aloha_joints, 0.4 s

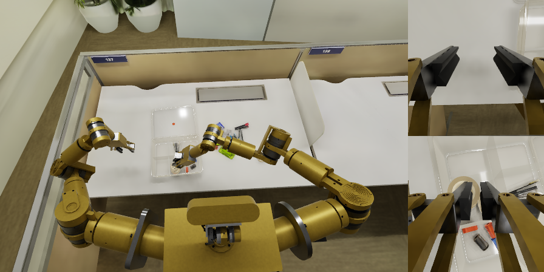R joints -27 107 32 -48 45 69 -13, 370 187 95, 15 48 -86, 98 -17 8, 11. L joints 25 46 -44 -108 -70 117 -65, 432 443 152, 13 -1 -99, -1 -100 1, 51. Camera -86 43 1266, 46 -2 -89, -5 -100 -1
[0.445, 0.804, -0.762, -1.887, -1.229, 2.037, -1.134, 0.56, -0.469, 1.860, 0.563, -0.835, 0.790, 1.207, -0.232, 0.12]

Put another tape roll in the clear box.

[0.445, 0.804, -0.762, -1.887, -1.229, 2.037, -1.134, 0.57, -0.509, 1.874, 0.560, -0.771, 0.774, 1.144, -0.262, 0.00]
